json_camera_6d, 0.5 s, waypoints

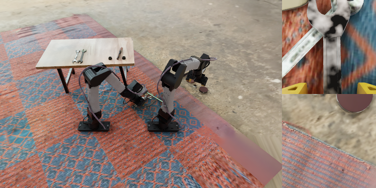R 384 -83 1309, 21 41 89, 87 34 -37, 78. L -3 52 1376, 43 29 85, 69 50 -52, 38. Camera 990, 0 -73 -68
{"right": {"position": [0.384, -0.083, 1.309], "rotation": [0.453, -0.847, 0.279, 0.866, 0.342, -0.366], "gripper": 0.078}, "left": {"position": [-0.003, 0.052, 1.376], "rotation": [0.578, -0.816, -0.013, 0.691, 0.497, -0.525], "gripper": 0.038}}

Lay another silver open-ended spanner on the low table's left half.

{"right": {"position": [0.384, -0.084, 1.309], "rotation": [0.454, -0.846, 0.279, 0.865, 0.343, -0.366], "gripper": 0.079}, "left": {"position": [-0.001, 0.052, 1.376], "rotation": [0.577, -0.816, -0.021, 0.685, 0.498, -0.531], "gripper": 0.000}}
